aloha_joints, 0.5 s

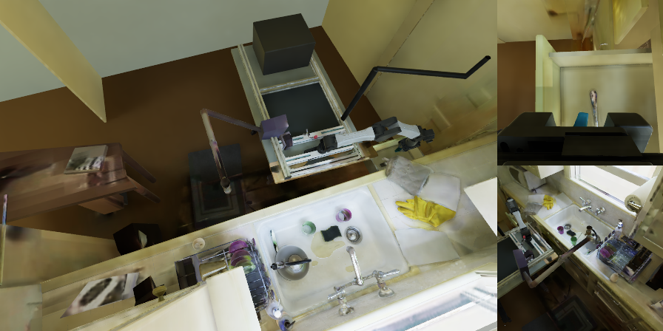R joints 77 162 137 -42 -7 -9, 115 559 -80, -3 39 -92, 100 -3 -4, 24. Camera 452 -618 1313, -36 12 -93, 31 95 0
[1.347, 2.826, 2.386, -0.741, -0.114, -0.163, 0.33]

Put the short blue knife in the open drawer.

[1.323, 2.948, 2.315, -0.538, -0.158, -0.196, 0.25]
